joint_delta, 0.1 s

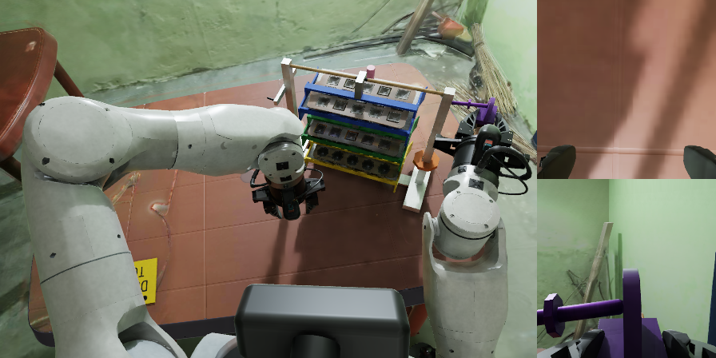R joints 89 88 -90 -127 3 37 -22, 506 -290 280, 94 -34 -6, -34 -94 1, 32. L joints -27 -68 45 -98 -12 -16 -54, 399 75 113, 0 1 -100, -20 98 1, 57. Camera -4 -11 851, 54 17 -82, 9 -99 -14

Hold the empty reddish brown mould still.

R502502495503497499496468 L500500500500500500500499
